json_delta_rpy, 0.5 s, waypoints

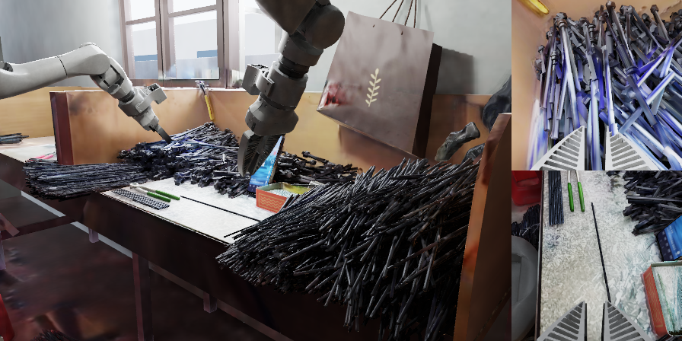R 564 -263 128, 7 53 -85, 99 -13 0, 17. L 782 356 106, 71 21 -67, -8 -92 -38, 19. Camera -34 -857 314, 71 67 -22, 69 -72 0

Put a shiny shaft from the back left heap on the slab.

{"right": {"position": {"x": 0.0, "y": 0.2, "z": 0.2}, "rotation": {"roll": -0.1, "pitch": -0.1, "yaw": 0.0}, "grip": 0.15}, "left": {"position": {"x": 0.9, "y": -0.8, "z": 1.3}, "rotation": {"roll": -0.3, "pitch": 0.2, "yaw": 0.2}, "grip": 0.00}}
